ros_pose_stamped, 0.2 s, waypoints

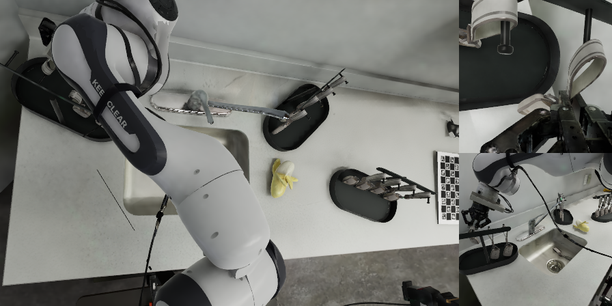R 775 337 309, 5 58 -81, 31 77 56, 9. Camera 441 204 1018, 15 -36 -92, -4 -93 36
pose: {position: {x: 0.7753, y: 0.3374, z: 0.3093}, orientation: {x: -0.157, y: -0.939, z: -0.304, w: 0.024}}
gripper: {position: 0.0090}

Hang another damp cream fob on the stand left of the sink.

pose: {position: {x: 0.7722, y: 0.3391, z: 0.3092}, orientation: {x: -0.158, y: -0.939, z: -0.304, w: 0.026}}
gripper: {position: 0.0000}
